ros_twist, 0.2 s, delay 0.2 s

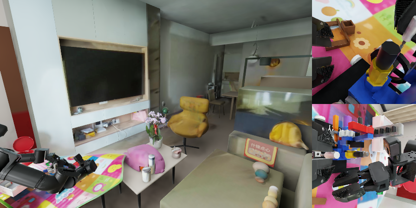R 434 -96 121, -14 86 -49, 99 15 -1, 13. L 522 1 45, 37 -57 -74, -66 40 -64, 19. Camera -243 -1218 1021, 89 39 -24, 41 -91 0

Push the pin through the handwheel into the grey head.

right_twist: {linear: {x: -0.002, y: 0.002, z: 0.000}, angular: {x: 0.00, y: 0.00, z: 0.00}}
right_gripper: {position: 0.000}
left_twist: {linear: {x: 0.000, y: 0.000, z: 0.000}, angular: {x: 0.00, y: 0.00, z: 0.00}}
left_gripper: {position: 0.019}
